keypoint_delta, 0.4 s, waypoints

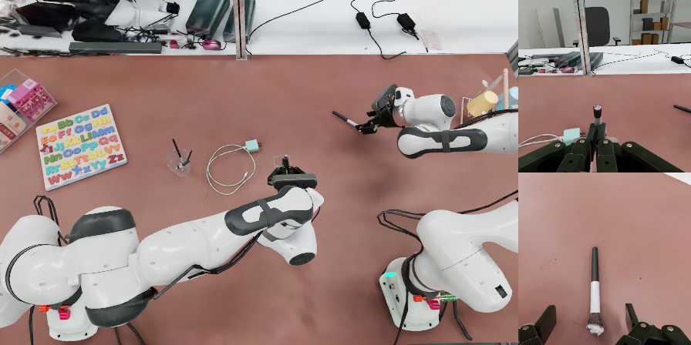R 417 1163 773, -49 78 39, 64 2 77, 79. L 96 1015 514, -7 33 94, 100 4 6, 6. Camera 1220, 1 90 43, 100 -1 0

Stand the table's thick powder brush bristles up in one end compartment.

R496510505496498497499495507 L515499480492470508504470508
